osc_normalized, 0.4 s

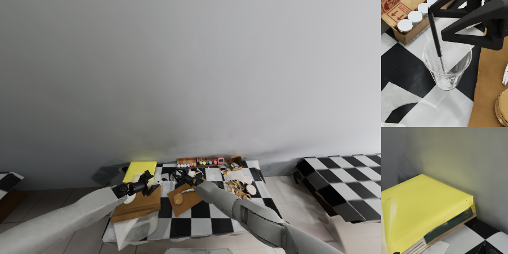R 579 178 146, 48 87 1, 85 -47 -25, 51. L 474 299 229, 54 -61 -58, -75 -66 -1, 79. Base. Camera 156 60 973, 77 0 -64, 0 -100 0

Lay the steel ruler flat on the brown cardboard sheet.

[0.000, 0.000, 0.000, 0.000, 0.000, 0.000, -0.89, 0.000, 0.000, 0.000, 0.000, 0.000, 0.000, -0.77, 0.000, 0.000, 0.000]
